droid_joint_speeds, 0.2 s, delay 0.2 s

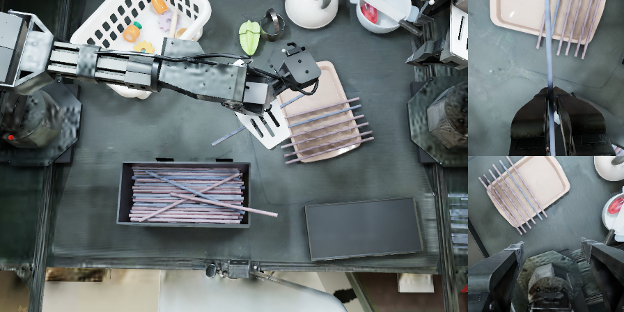R joints -20 -44 29 2 84 -3, 54 -279 278, 10 34 -94, 96 -27 0, 62. L joints -7 23 -19 9 74 -42, -35 -38 163, 13 -22 -97, -85 -53 1, 2. Camera -250 -8 838, 21 3 -98, 1 -100 -3

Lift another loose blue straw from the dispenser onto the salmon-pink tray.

[0.00, 0.00, 0.00, 0.00, 0.00, 0.00, 0.00, 0.14, 0.30, -0.30, -0.02, -0.12, 0.31, 1.00]
